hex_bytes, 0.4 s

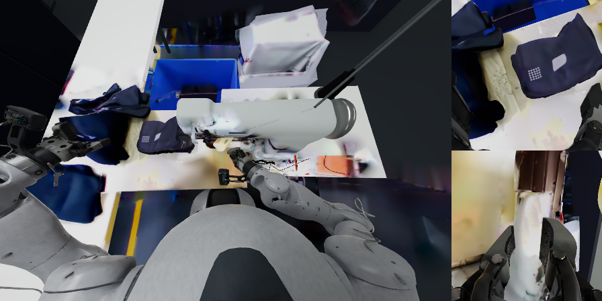R 44 563 124, -53 57 63, -8 -77 64, 28. L -439 420 159, 27 56 78, 95 -1 -32, 121. Camera 746, 3 97 23, 100 -3 0

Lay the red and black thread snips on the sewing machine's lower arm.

done
